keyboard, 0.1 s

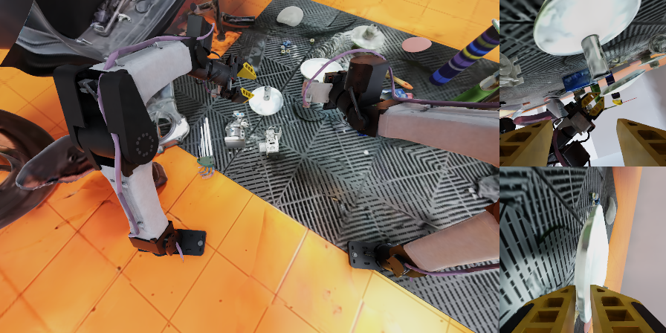R 232 429 423, -10 46 88, -4 -89 45, 12. L -7 420 404, 86 51 6, 10 -29 95, 54. Camera 554, -3 95 31, 100 3 0

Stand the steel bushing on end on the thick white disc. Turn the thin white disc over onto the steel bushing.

R> a5 r4 s13 i1 q1 x12 L> d1 r2 s6 i3
